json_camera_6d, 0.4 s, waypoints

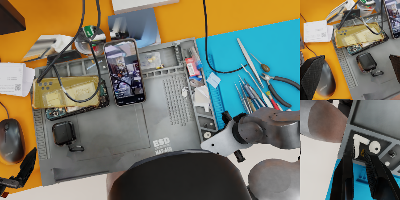R 163 103 667, -28 32 91, -49 -86 15, 14. L -261 89 517, 17 -67 72, 98 17 -7, 82. Camera 698, 0 -18 -98
{"right": {"position": [0.163, 0.103, 0.667], "rotation": [-0.825, 0.402, -0.398, -0.491, -0.858, 0.150], "gripper": 0.014}, "left": {"position": [-0.261, 0.089, 0.517], "rotation": [0.078, -0.719, -0.690, 0.983, 0.173, -0.069], "gripper": 0.082}}

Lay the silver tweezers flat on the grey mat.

{"right": {"position": [0.164, 0.101, 0.656], "rotation": [-0.825, 0.402, -0.398, -0.491, -0.858, 0.150], "gripper": 0.022}, "left": {"position": [-0.261, 0.089, 0.517], "rotation": [0.079, -0.720, -0.690, 0.983, 0.173, -0.068], "gripper": 0.082}}
